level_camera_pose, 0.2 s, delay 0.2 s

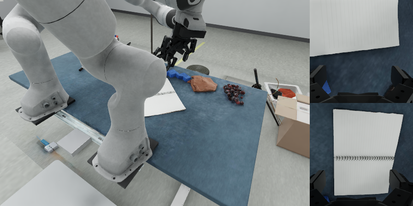R 89 315 676, -17 98 6, -94 -14 -32, 85. L 30 471 904, -50 83 -24, -82 -55 -16, 85. Camera 545, 0 64 77, 100 -1 0
R522579419483598506406486468085 L508618476450583476418445484085

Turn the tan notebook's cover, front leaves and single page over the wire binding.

R524579418483598505407486467085 L503614479448582477419444484085
